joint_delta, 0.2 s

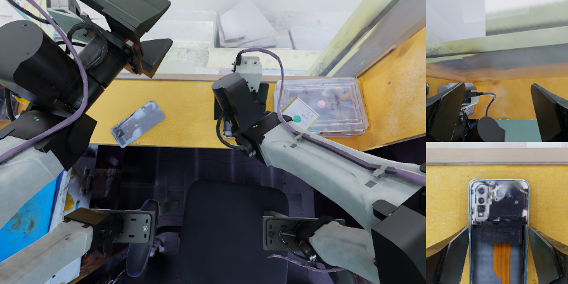R joints 36 96 45 3 25 27, 341 -68 39, 74 2 -67, 1 -100 -2, 75. L joints -12 71 41 28 18 -79, 375 84 286, 87 -49 -5, -5 -18 98, 86. Camera 108 -19 578, 22 3 -97, 4 -100 -2

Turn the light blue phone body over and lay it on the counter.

R501507496505501501459 L500500500500500500501
